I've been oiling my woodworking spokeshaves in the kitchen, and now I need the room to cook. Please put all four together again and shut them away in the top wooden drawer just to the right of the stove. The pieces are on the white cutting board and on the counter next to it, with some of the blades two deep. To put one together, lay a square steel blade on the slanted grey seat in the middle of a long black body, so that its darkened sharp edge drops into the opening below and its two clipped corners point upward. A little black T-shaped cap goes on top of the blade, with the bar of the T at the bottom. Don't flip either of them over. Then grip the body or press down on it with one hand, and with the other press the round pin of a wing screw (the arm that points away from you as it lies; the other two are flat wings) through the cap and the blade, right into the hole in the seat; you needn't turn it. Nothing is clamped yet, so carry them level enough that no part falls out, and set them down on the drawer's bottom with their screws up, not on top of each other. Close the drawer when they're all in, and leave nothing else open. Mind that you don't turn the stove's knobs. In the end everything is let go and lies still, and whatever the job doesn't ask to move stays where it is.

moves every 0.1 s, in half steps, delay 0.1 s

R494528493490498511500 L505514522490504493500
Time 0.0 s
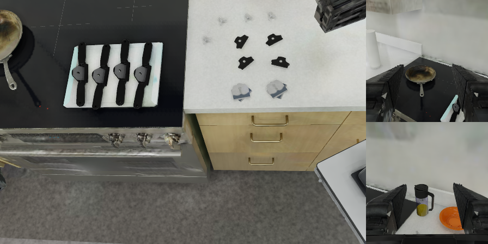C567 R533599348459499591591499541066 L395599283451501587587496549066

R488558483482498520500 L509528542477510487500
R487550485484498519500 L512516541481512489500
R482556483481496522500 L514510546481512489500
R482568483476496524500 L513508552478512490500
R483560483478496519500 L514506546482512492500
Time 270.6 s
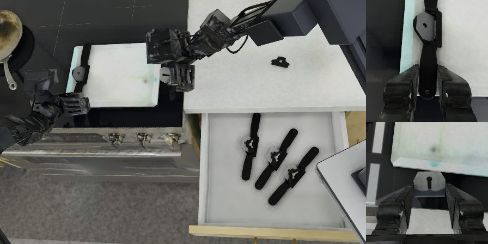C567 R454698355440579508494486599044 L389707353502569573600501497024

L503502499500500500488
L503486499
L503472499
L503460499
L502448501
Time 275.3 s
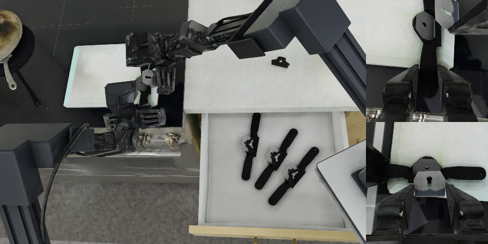C567 R441701355440580508494486599044 L438707342496569572600501505025

R474504499
R474502499
R480502500
R485500500
R489500499 L501500498498500499487
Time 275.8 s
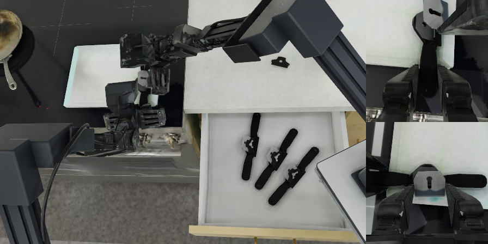C567 R438701356440580508494485599044 L438707342496569572600501505025

R489500499 L500500500498500499487
R489500499 L500500500500500500489
R489498499 L500500500500498500489
R493500497 L500500500500500500489
R494498499
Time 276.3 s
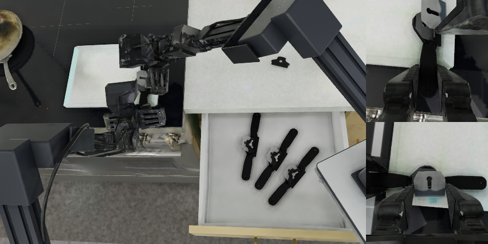C567 R438701355440579508494485599044 L438707342495569572600501505024

hold
hold
hold
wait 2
R491502500
R481504502500504500500
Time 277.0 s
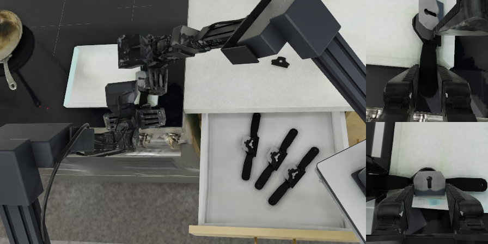C567 R437701356440579508494485599044 L438707342496569572600501505024

R475508502501506498500
R471506500
R483508499
R496510500
R503512503
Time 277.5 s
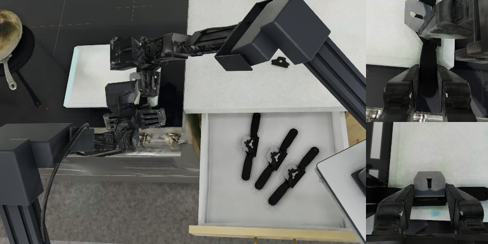C567 R432703355440580510497486599044 L438707342496569572600501505024

R505510504
R504508506
R504504506
R502500501499502502500
R501498498497502501500
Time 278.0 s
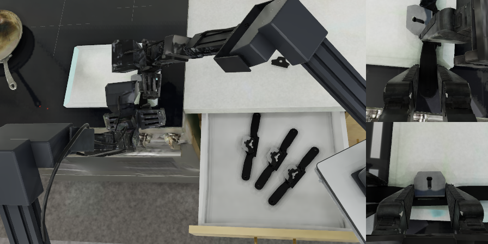C567 R432705355440579510497486599044 L438707342496569572600501505024

R504500495
R505502494496500500500
R505504494487500499500
R505504498481500498500
R504508500477498498500
